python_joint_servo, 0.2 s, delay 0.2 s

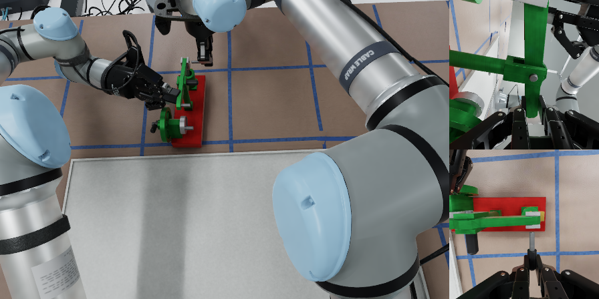R joints 112 -39 44 -95 -92 -65, 716 48 139, -1 -3 -100, 100 -5 0, 12. L joints -80 -146 -61 -159 34 84, 601 125 155, -38 -92 7, 20 -1 98, 20. Camera 176 -4 792, 41 2 -91, -2 -100 -4
right.servo_j([1.951, -0.682, 0.773, -1.658, -1.599, -1.143])
right.gripper.move(0.012)
left.servo_j([-1.388, -2.543, -1.059, -2.775, 0.586, 1.467])
left.gripper.move(0.020)

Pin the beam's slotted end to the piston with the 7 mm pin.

right.servo_j([1.958, -0.672, 0.758, -1.657, -1.605, -1.143])
right.gripper.move(0.000)
left.gripper.move(0.000)
